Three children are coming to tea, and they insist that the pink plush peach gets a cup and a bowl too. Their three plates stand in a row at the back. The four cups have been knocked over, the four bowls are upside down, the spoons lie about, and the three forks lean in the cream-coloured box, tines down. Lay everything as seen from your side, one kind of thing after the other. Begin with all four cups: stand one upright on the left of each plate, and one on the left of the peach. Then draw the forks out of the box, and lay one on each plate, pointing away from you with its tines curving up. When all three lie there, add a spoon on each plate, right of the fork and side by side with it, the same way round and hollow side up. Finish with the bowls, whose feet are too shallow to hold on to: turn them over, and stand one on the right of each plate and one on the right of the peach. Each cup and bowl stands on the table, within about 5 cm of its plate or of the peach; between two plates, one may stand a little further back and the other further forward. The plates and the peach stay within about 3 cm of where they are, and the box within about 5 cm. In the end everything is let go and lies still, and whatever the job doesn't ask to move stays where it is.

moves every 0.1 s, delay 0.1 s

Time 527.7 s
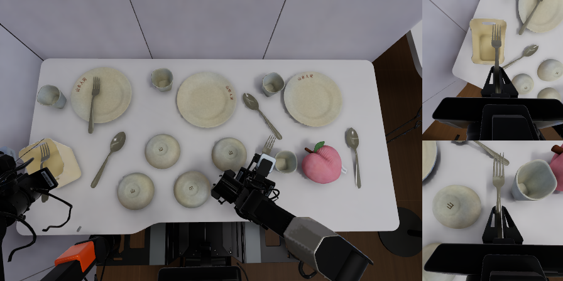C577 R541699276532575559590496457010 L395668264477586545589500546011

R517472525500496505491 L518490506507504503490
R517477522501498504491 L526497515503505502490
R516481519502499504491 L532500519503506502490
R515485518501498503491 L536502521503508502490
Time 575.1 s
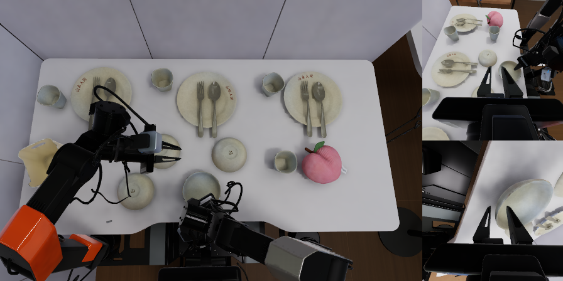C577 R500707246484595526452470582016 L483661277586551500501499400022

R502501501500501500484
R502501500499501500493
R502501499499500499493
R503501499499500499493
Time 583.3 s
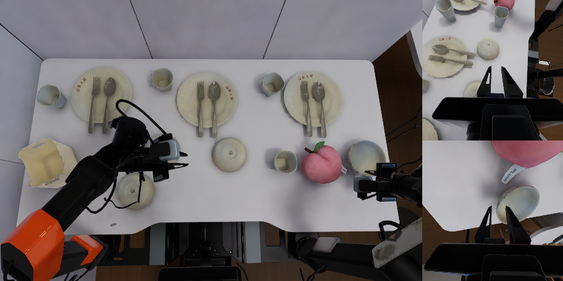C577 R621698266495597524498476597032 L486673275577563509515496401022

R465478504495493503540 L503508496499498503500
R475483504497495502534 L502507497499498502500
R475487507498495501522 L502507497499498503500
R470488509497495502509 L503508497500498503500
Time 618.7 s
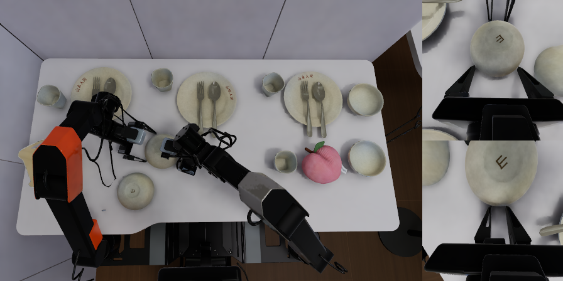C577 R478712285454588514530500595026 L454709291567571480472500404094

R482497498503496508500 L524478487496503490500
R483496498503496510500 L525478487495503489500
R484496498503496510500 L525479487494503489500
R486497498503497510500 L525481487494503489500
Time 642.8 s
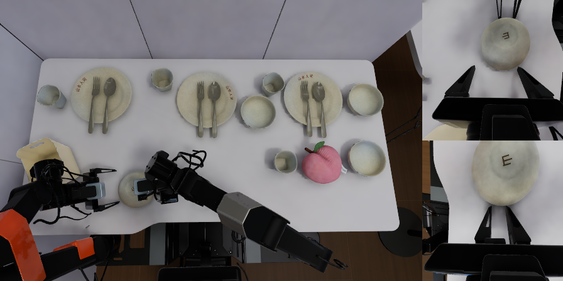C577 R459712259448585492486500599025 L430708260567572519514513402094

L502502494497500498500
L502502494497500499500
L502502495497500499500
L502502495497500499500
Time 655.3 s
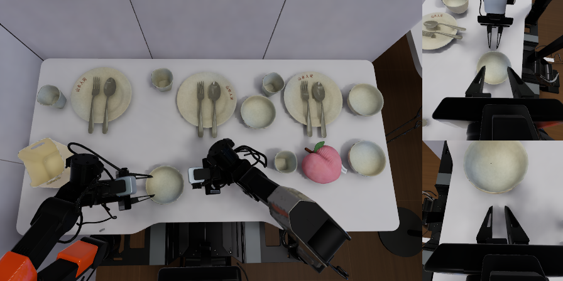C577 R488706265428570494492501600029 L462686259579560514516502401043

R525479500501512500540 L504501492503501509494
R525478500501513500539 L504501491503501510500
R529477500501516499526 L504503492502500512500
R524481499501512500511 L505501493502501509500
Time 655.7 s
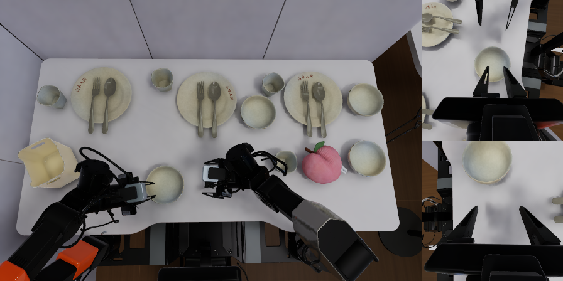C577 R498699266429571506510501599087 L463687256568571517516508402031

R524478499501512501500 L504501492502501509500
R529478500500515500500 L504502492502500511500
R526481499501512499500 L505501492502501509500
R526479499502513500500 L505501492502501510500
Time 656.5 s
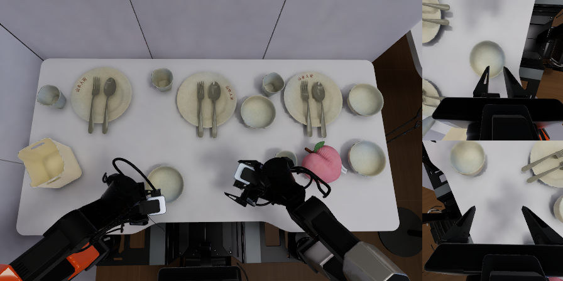C577 R518686265438573529544502590093 L465688251546586521512517402031

R523481500501513500500 L505503492501501510500
R522479499501512501500 L505504493502501510500
R528479500501516500500 L504505492503500512500
R523482500502513500500 L505504493501501509500
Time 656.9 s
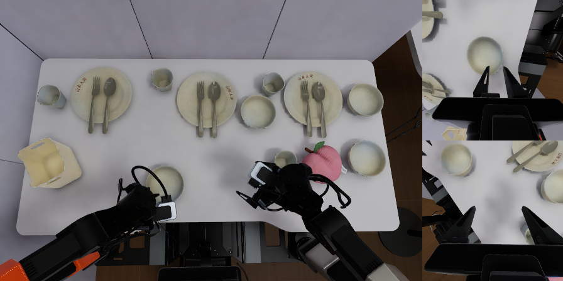C577 R528680265445574540561502579093 L466690248531592524510522403031

R523480499502512500500 L504504493501501510500
R529479499500515499500 L503504494503500513500
R524481500501512500500 L505504493502501510500
R523481501501512500500 L505505494501501509500
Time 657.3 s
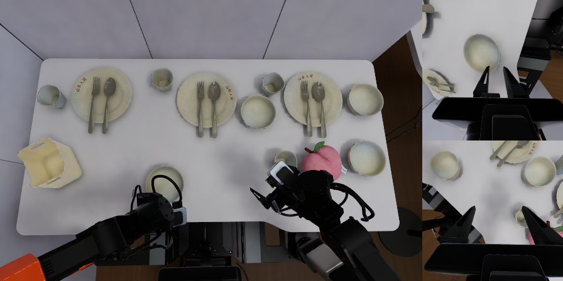C577 R539673265455574550575501566093 L467691246516595526505526403031

R525483500500513500500 L503505495502500510500
R523483501501513500500 L503505495502501510500
R515488500501509500500 L503504497501501506500
R512490500501507500500 L502505499500500503500
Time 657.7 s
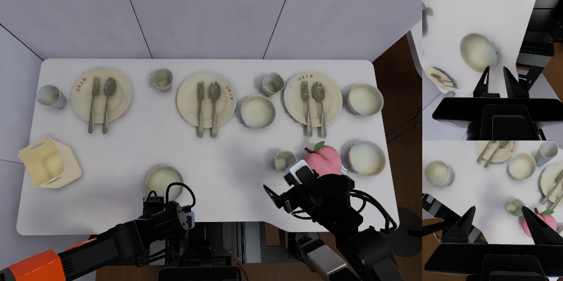C577 R546667265463574556584501555093 L468693244506596528502528404031

R513492500500507499500 L501507500501500503500
R512492500500507499500 L501508501501500503500
R510493500500506500500 L501508500
R508494500500505500500 L501507501501500502500
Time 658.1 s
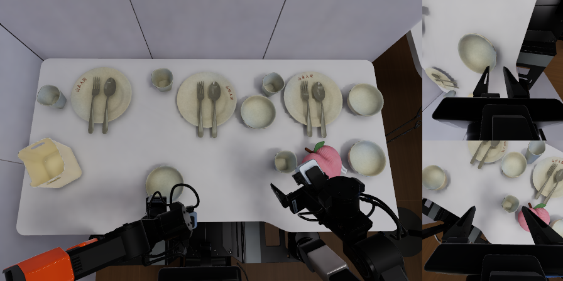C577 R550665265467574558587500549093 L468694244503596528501528404031

R508495501500504500500 L500506500
R508495501500504500500 L501506500500500502500
R508495500500505500500 L500506500
R506496500500504500500 L501505500501500502500
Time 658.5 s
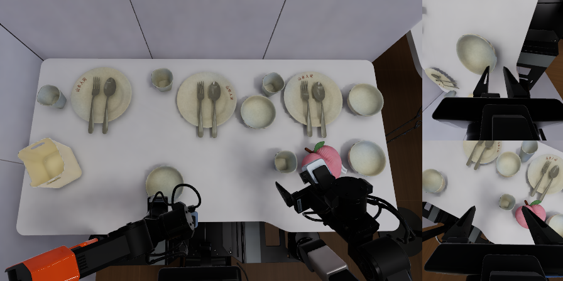C577 R553663265470575560590501544093 L468696245501596529501529404031

R503498500 L500503500
R502499501 L501502500
hold
hold
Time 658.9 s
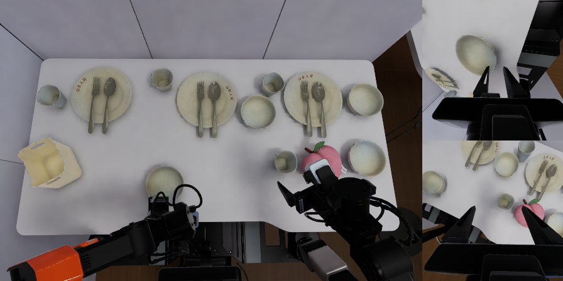C577 R554662265471574560591501542093 L468697245500596529500529404031

hold
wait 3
L499509503
L497516505
L495518505
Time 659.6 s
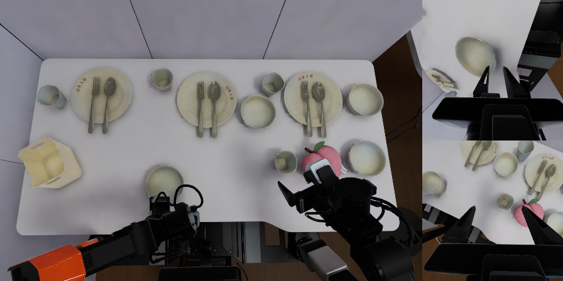C577 R554662265472574561591501542093 L468700245501595530500530405031

L496515505
L497509503
L498507503
L499507503
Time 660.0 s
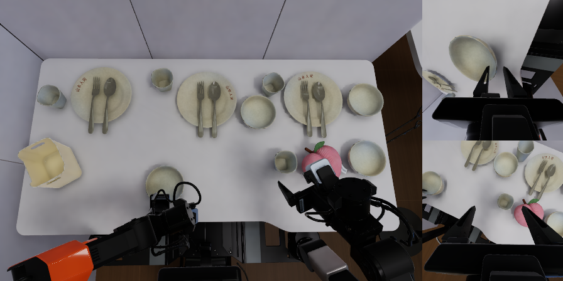C577 R554662265472574561591501542093 L467704247500595530500530405031

L499508503
L498509502
L499508502
L499508502
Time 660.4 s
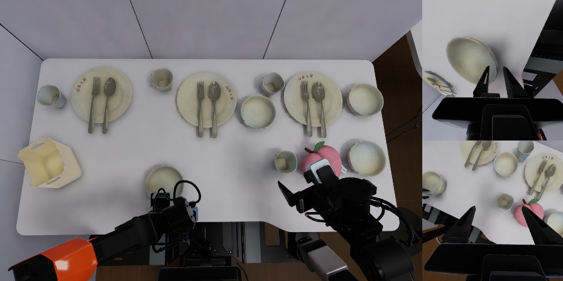C577 R554662265472574561591501542093 L467706248500595530500530405031

L499505502499500500469
L498502501499500500469
L499500500499500500484
L499502499499500501493
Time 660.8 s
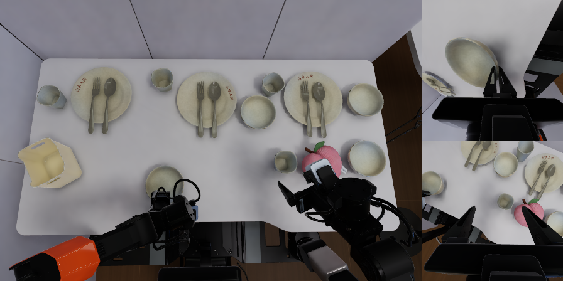C577 R554662265472574561591501542093 L467708248501595530500530405007

L499502499499500500494
L499502499499500501494
L499502499
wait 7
L499492501
L499483503
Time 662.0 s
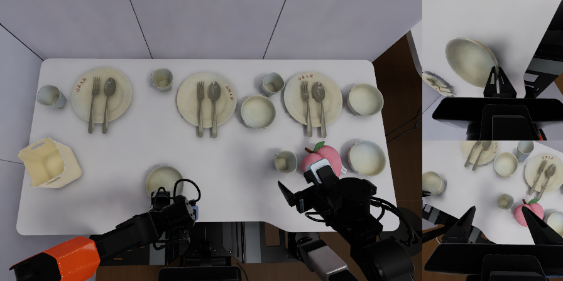C577 R554662265472574561591501541093 L467707248500595530500530405007

L497480509
L498481515
L497484527502499497495
L495487535502499497495
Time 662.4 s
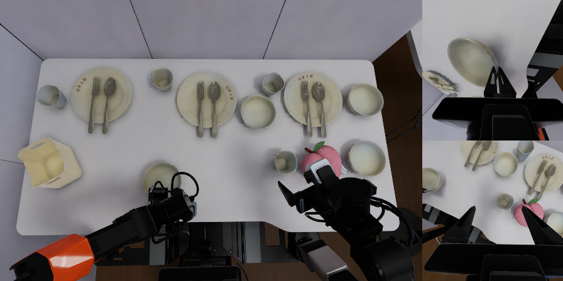C577 R554662265472574561591501541093 L466703251498596527498527404006

L494490536503498498494
L495491537503498498495
L494492538
L493491541502498498495
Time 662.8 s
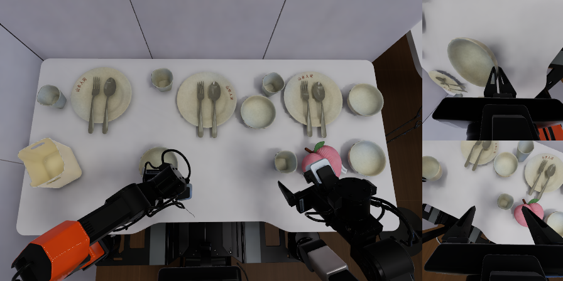C577 R554662265472574561591501541093 L462700264499596527498527404006

L496492528502498498495
L496493528503498499495
L494494533
L492494542503498499494
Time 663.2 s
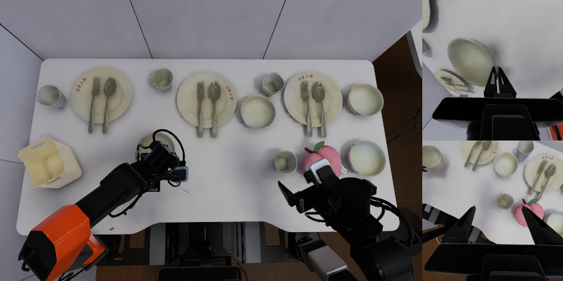C577 R554662265472574561591501541093 L460699277499596527499527404006

L495495529
L495495528
L494495533
L491496541503499499495
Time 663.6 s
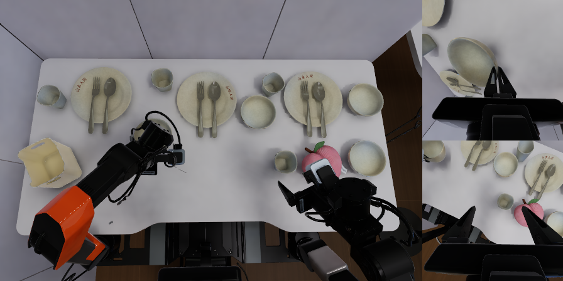C577 R554662265472574561591501541093 L457699289499596527499527404006

L494496528
L494496528
L494496531
L493497534503499499495
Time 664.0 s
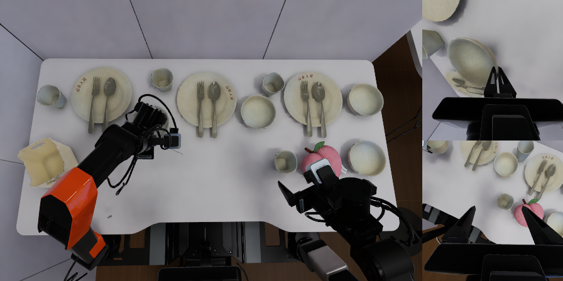C577 R554662265472574561591501541093 L455700298500596527499527404006

L495497522
L498500516
L498503514
L498503513
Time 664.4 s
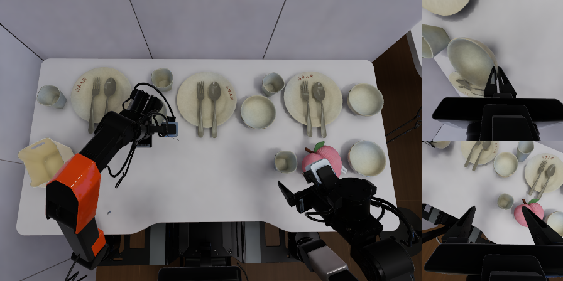C577 R554662265472574561591501541093 L453703306500596527500527404006

L499503509
L500502506
L500503504
L499503504
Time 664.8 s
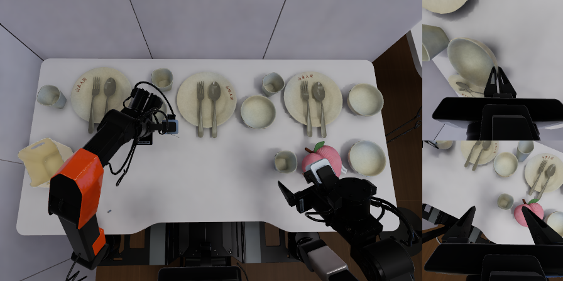C577 R554662265472574561591501541093 L453706307500596527500527404006

L499503505
L499504503
L499504502
L498503500
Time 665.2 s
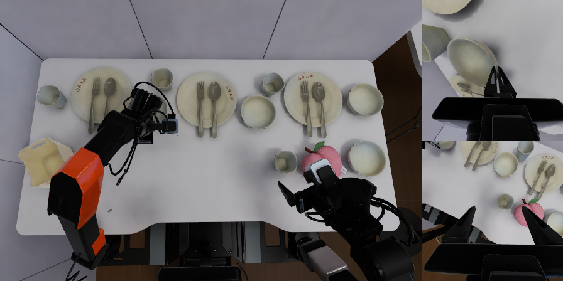C577 R554662265472574561591501541093 L453707309501595531500531405006

L498502499
L498502499
L498502499
L498502499
L498502499
L498502499
L498502499
L499502499
L499502499
L499502499
L499502499
L499502499
L499502499
L499502499499500501521
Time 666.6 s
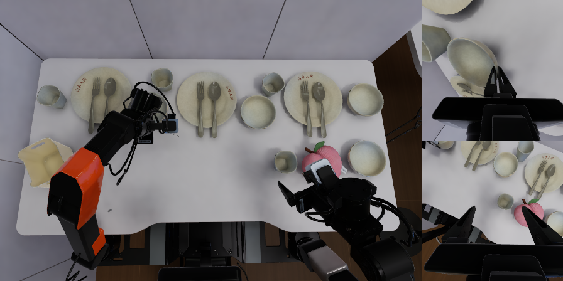C577 R554662265472574561591501541093 L453707310501595531500531405006

L499501499499499501521
L501498501501500500514
L503492504503500499500
L503485501
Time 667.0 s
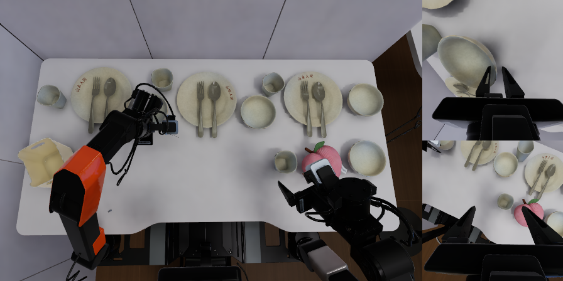C577 R554662265472574561591501541093 L452709308499596527500527404026

L502479498502499499500
L500468495501495498500
L499460492500492497500
L497454490500488495540
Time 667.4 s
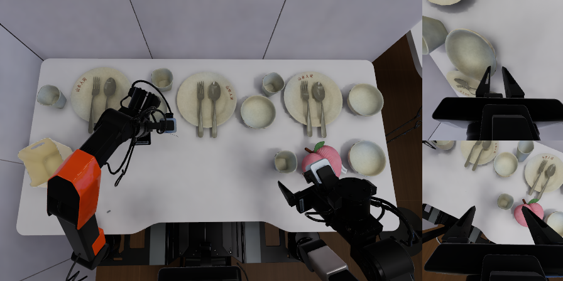C577 R554662265472574561591501541093 L451700306498597526507526404026

L495453488499484494540
L493457487500483493540
L491462487501483492535
L487468484502483492522
